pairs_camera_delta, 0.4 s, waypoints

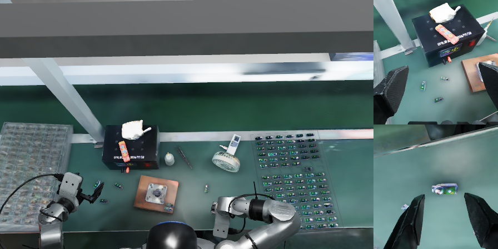R 127 325 1048, 1 41 91, -98 -17 9, 46. L -306 175 890, 30 -46 83, 93 34 -15, 82. Camera 1119, -1 -40 -92

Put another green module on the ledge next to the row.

R: position x=+0 y=+6 z=+13 rotation rx=+0.3 ry=-0.7 rz=-1.6 grip=-1 | L: position x=+0 y=+0 z=+0
